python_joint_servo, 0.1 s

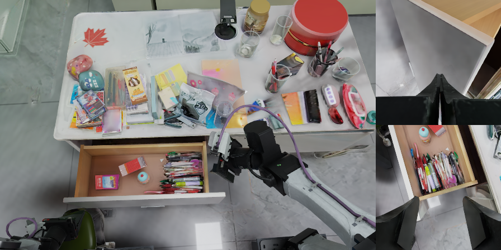R joints 25 79 41 -9 -36 -32, 264 -44 569, 25 77 -59, 95 -31 0, 64. L joints 78 117 26 9 41 -14, 155 420 387, 67 -4 -75, 75 -1 67, 0. Camera 56 51 1362, 39 -2 -92, -6 -100 0
right.servo_j([0.433, 1.384, 0.719, -0.155, -0.624, -0.564])
right.gripper.move(0.064)
left.servo_j([1.353, 2.034, 0.449, 0.161, 0.718, -0.241])
left.gripper.move(0.000)

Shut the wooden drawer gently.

right.servo_j([0.399, 1.300, 0.693, -0.286, -0.606, -0.595])
